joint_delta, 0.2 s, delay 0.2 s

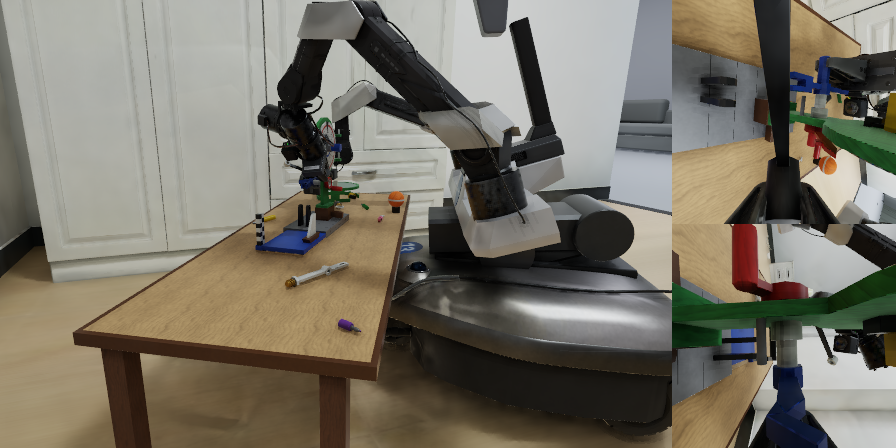R joints 11 142 -68 -61 74 -122, 416 -77 418, 5 100 -8, 1 8 100, 13. L joints -30 122 -82 21 -36 -29, 325 30 455, -17 -70 -69, 4 -70 71, 20. Camera 76 1048 600, 21 -95 -25, -98 -21 0

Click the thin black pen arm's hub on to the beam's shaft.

R502498514487498502487 L500500500500500500480
